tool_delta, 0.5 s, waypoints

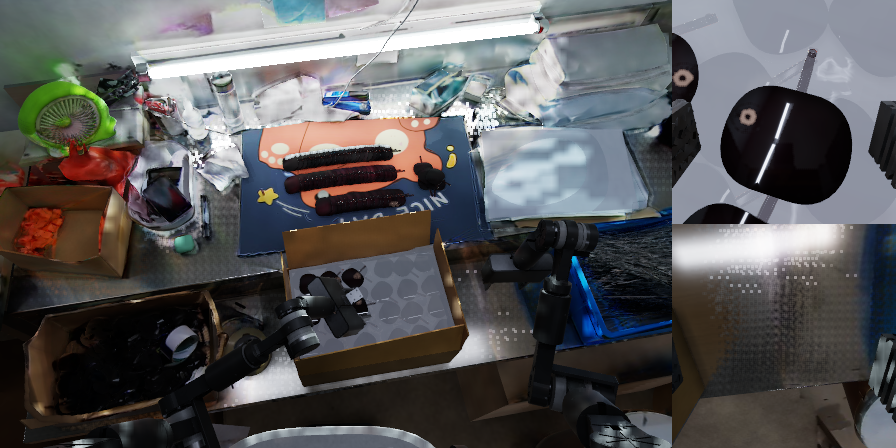R 407 1141 433, 0 100 0, 100 0 1, 80. L 34 1148 381, 51 81 29, 50 0 -87, 73. Camera 1314, -1 88 47, 100 2 0

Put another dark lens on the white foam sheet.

R500500500500500500500 L594409449492511523498
